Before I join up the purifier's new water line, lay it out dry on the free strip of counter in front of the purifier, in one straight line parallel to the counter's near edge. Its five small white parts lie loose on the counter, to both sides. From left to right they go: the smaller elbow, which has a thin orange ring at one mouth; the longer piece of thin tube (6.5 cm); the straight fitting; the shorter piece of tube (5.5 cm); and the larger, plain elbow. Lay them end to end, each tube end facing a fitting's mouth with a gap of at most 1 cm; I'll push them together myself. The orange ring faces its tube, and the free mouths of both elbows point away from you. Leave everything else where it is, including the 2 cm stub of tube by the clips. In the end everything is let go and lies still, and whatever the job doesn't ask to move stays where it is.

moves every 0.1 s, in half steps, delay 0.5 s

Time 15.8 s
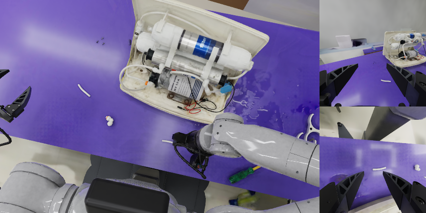C580 R519728255463593493410466528051e598618228 L400681299557527578580503440090e407697192

R589500481482572481500e496470456
R572498475483562485500e496478463
R555496477488548490500e497484469
R532496483492530495500e498490479
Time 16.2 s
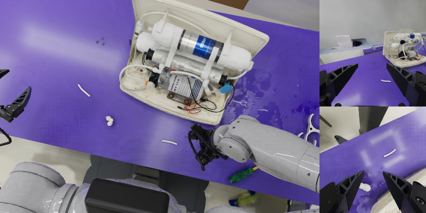C580 R537729256472596498436483575051e597610221 L400681299557527578580503440090e407697192

R512498493497512497500e499496492
hold
hold
hold
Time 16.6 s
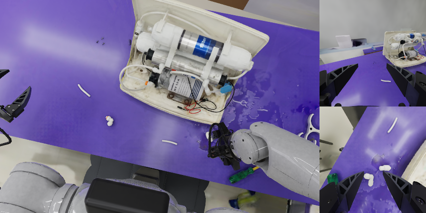C580 R552728251482598497475498597051e596606214 L400681299557527578580503440090e407697192

hold
R500512500500500500494
R502524499500502500494
R503524501
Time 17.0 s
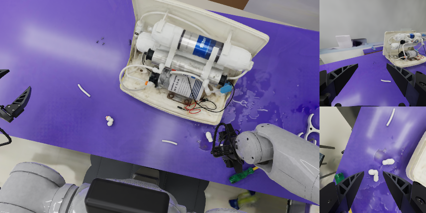C580 R554728250483599497481500598051e596605212 L400681299557527578580503440090e407697192

R501524502
R501524502
R501524502
R501516502
R501512502
R501510502
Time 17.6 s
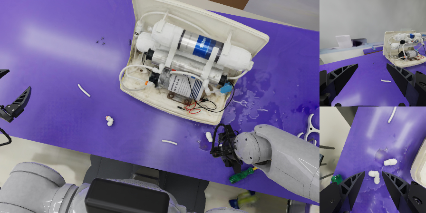C580 R554733250483599497481500598046e598608214 L400681299557527578580503440090e407697192

R501506504500500500494
R501502504500500500494
R501502502500500500488
R500502500500500500488
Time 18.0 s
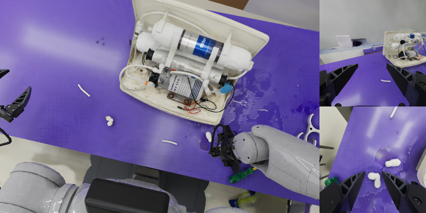C580 R554736250483599496481500598046e598610216 L400681299557527578580503440090e407697192

R500500500500500500488
R501500502500500500492
R501500502500500500493
R500500500500500500494
